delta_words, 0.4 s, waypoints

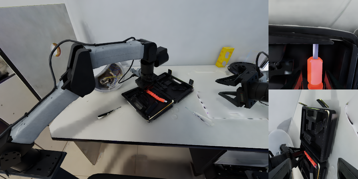R 321 278 324, -41 44 79, 38 88 -29, 56. L 46 382 451, 2 98 21, 77 -15 62, 29. Camera 413, -4 64 77, 100 6 0

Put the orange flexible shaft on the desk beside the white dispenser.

R right 0 close 1 L right 1 down 7 away 4 cw 1 tipright 1 close 1
